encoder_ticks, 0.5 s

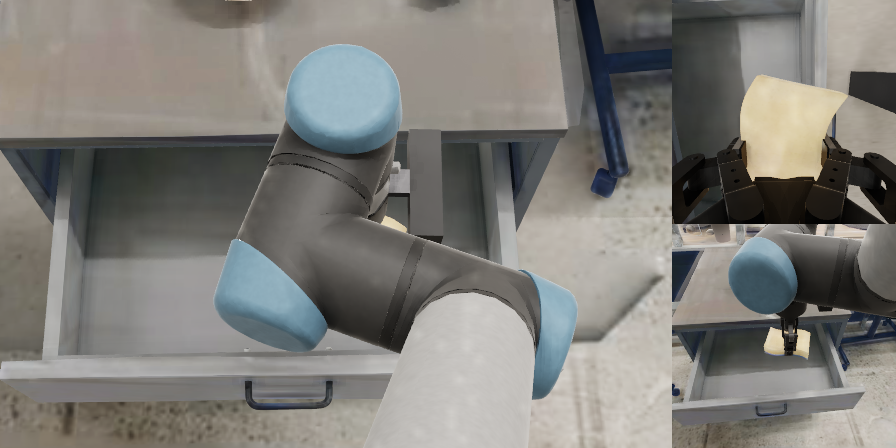R joints -199 -77 127 -140 -90 71, 466 -14 48, 0 0 -100, -100 -1 0, 57. Camera 152 -19 899, 37 1 -93, 3 -100 0
-212,1169,3494,458,1025,2853,57

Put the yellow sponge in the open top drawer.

-203,1326,3461,336,1025,2862,18
